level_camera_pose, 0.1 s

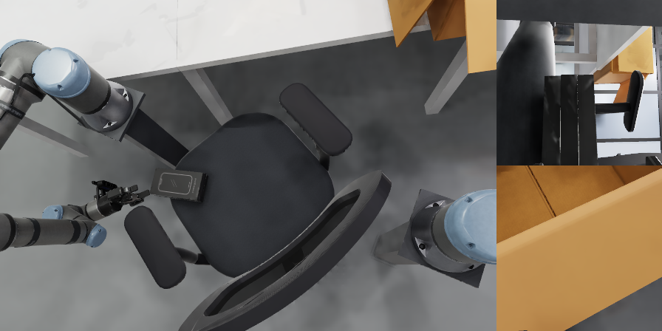R 479 420 375, 20 89 40, 91 -2 -42, 88. L -630 1102 256, 95 -10 31, -12 -99 4, 70. Camera 833, -20 94 28, 98 21 0
R620605344520589540591498458088 L343776314595490531488401504070

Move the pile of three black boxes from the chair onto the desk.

L343779316595486527485401503070
